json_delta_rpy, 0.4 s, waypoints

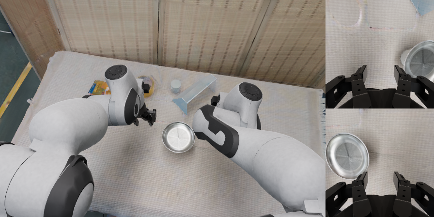R 458 -165 171, 1 17 -98, -4 -98 -17, 47. L 506 93 145, 0 -21 -98, -4 -98 21, 49. Camera 27 -3 1116, 49 2 -87, 8 -100 2

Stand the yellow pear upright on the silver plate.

{"right": {"position": {"x": -16.2, "y": -26.2, "z": 22.9}, "rotation": {"roll": -0.5, "pitch": 0.0, "yaw": -0.1}, "grip": 1.00}, "left": {"position": {"x": 13.7, "y": 52.5, "z": -2.4}, "rotation": {"roll": 3.2, "pitch": 0.0, "yaw": -0.4}, "grip": 1.00}}
